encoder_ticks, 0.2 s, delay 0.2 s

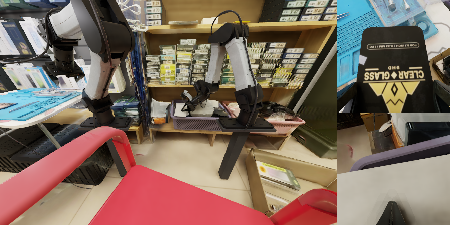R joints 24 123 35 32 -36 -38, 277 -66 306, 17 72 -67, 96 -27 -5, 0. L joints 61 46 40 -42 0 2, 121 515 544, 32 58 -75, 86 -51 -2, 75. Camera -393 12 669, 87 3 -50, 3 -100 -1
2324,3452,2447,2412,1641,1621,0,2738,2577,2498,1571,2044,2066,75

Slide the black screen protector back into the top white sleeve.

2329,3470,2434,2384,1679,1622,0,2440,2582,2640,1258,2045,2065,65
